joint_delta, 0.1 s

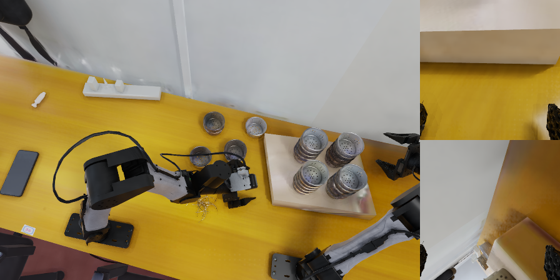R joints -46 132 102 -64 -57 20, 401 -513 89, 58 61 -54, -64 -8 -77, 94. L joints -60 114 46 36 5 13, 226 -113 34, 34 -78 -53, -94 -32 -13, 94. Camera -66 -42 946, 42 8 -91, 19 -98 0

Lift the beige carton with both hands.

R502554568357483415500 L511533509564547531500
